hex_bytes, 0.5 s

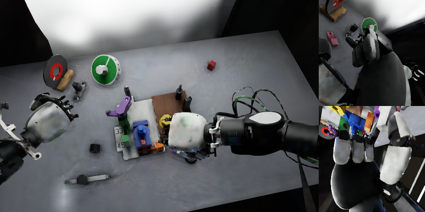R 71 578 134, -19 85 -50, 94 0 -35, 20, tips 43 96 68, 46 50 73, 27 74 4, 40 74 -9, 51 73 -27. L -332 553 254, -23 89 40, 84 -3 54, 34, tips 35 -103 70, 35 -43 72, 12 -75 5, 24 -77 -10, 38 -77 -26. Camera 640, 0 90 43, 100 0 0

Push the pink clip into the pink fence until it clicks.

800800800800800800FFF8008008008008008008008008008008008008008008008268638F689199A8CBA76800800800800800800800800800800800800800800800
